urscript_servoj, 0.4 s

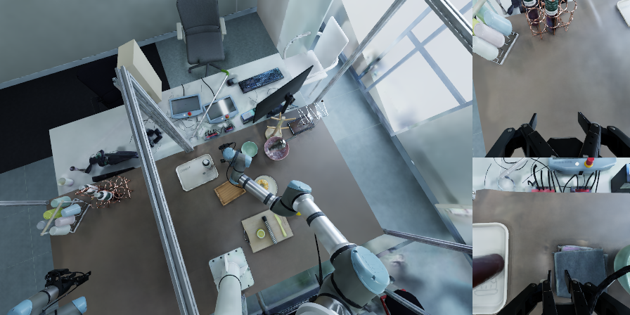R joints 55 -34 37 -58 121 46, 778 -289 44, 10 1 -99, 2 -100 0, 32. L joints -89 -74 -108 -102 -138 8, 404 785 252, 13 -5 -99, -31 -95 1, 88. Camera 469 -233 1409, 22 -8 -97, -37 -93 0
servoj([0.9638, -0.5943, 0.6486, -1.0191, 2.1094, 0.8090]) # right
rq_move(162) # right
servoj([-1.5601, -1.2839, -1.8919, -1.7737, -2.4167, 0.1326]) # left
rq_move(0) # left

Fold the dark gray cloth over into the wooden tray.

servoj([0.9468, -0.5571, 0.5402, -0.9402, 2.0988, 0.8354]) # right
rq_move(163) # right
